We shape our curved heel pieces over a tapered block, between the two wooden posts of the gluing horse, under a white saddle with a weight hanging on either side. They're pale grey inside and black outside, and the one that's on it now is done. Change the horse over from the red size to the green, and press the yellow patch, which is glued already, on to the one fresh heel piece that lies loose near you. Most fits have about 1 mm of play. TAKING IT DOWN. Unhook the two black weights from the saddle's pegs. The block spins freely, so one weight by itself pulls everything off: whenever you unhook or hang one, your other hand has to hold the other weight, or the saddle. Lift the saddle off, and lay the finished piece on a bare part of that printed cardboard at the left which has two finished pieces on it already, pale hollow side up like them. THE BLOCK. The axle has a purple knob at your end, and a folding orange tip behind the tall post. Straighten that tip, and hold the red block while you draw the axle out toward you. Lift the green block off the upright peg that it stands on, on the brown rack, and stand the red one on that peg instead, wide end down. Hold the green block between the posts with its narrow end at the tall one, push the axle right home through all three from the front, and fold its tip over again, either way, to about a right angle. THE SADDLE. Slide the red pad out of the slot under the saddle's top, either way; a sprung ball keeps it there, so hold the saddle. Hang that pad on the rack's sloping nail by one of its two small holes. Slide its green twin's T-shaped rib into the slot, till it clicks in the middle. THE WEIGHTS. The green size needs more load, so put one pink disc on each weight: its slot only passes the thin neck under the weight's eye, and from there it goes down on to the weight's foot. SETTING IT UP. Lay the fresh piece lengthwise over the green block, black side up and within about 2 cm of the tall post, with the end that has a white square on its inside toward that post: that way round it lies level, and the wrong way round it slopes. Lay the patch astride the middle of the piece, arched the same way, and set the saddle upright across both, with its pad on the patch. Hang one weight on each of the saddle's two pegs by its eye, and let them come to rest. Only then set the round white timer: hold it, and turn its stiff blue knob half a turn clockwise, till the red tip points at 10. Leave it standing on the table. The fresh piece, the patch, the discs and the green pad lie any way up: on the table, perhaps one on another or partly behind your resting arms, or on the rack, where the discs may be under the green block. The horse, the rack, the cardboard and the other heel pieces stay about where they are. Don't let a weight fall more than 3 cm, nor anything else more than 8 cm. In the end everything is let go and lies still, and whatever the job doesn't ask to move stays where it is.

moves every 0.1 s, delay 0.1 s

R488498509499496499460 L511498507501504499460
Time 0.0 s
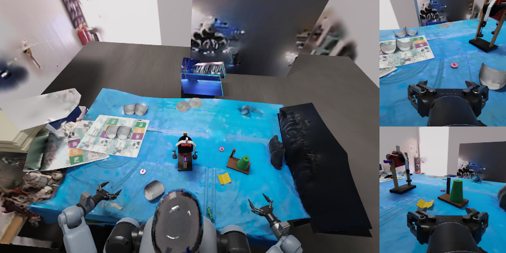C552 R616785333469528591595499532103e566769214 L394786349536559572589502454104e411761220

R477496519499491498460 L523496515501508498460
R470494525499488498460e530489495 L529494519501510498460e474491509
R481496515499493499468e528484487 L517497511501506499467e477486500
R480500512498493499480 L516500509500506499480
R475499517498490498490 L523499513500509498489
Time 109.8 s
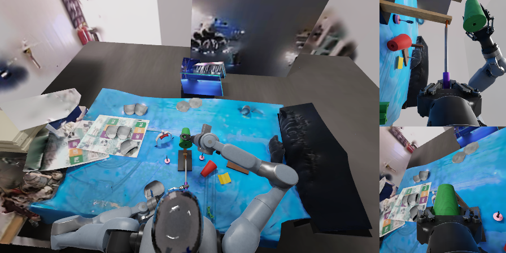C552 R503735407458571557586551500072e613690321 L511757338589479541477403500019e368735274

R499522495e501523501
R500519499e500524501
R499517499
R499513501
R500512502
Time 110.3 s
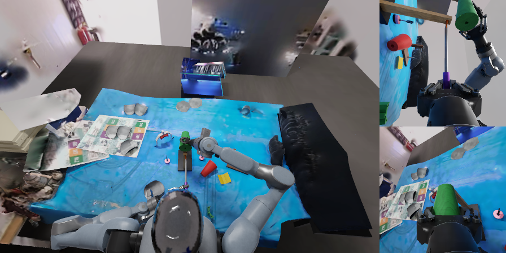C552 R502743407457571556586551501072e613697321 L511757338589479541477403500019e368735274

R501514501
R500514500e499515500
R500513500e499517500
R500514500
R501515500
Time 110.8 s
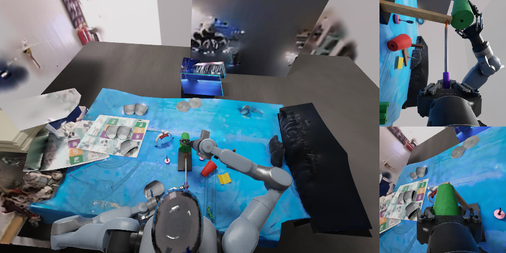C552 R502748407457571556586551501072e613701321 L511757338589479541477403500019e368735274

R500516499
R501517500
R501518500
R501516499
R502515499e500512499
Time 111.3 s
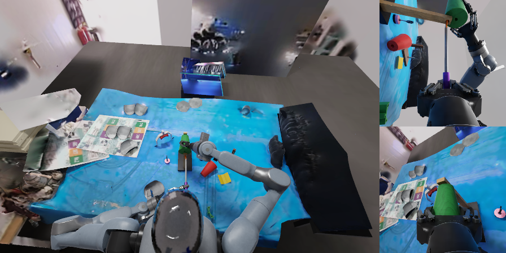C552 R502754407457571556586551501072e613704321 L511757338589479541477403500019e368735274

R501512499e500511499
R501508499
R500506500
R500508500
R500510499
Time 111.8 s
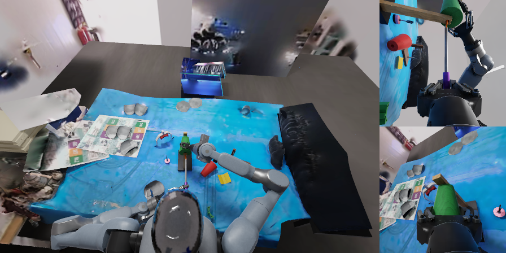C552 R502758407457571556586551501072e613707321 L511757338589479541477403500019e368735274

R500511499
R500507499
R500504499
R500503500
R500503500
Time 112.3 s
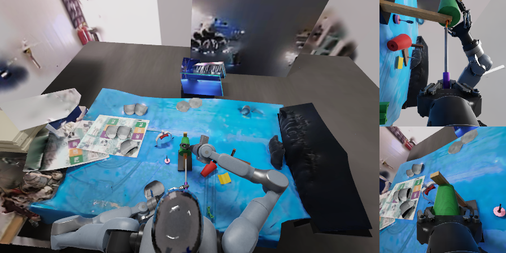C552 R502760407457571556586551501072e613708320 L511757338589479541477403500019e368735274

R500503499
R500502499
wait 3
R500502499
R500503499499499500490
hold
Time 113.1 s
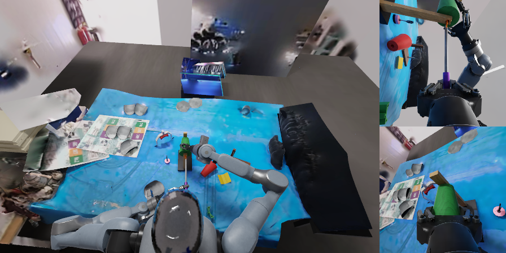C552 R502761407457572555586551501072e613708320 L511757338589479541477403500019e368735274

hold
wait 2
L499500502
L498499505
L497499507
L497499508
